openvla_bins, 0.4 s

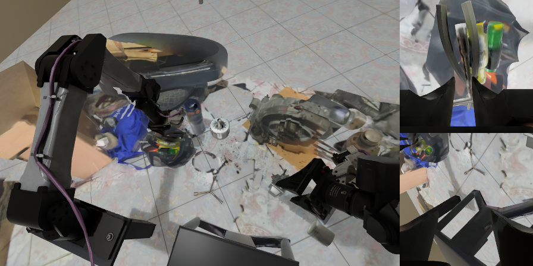R 245 159 490, -37 -7 92, 67 67 32, 76. L -159 -8 799, 43 58 69, -26 82 -52, 24. Camera 821, -15 -48 -86

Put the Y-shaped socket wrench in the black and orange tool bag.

128 128 128 128 128 128 223 120 116 114 128 128 128 70
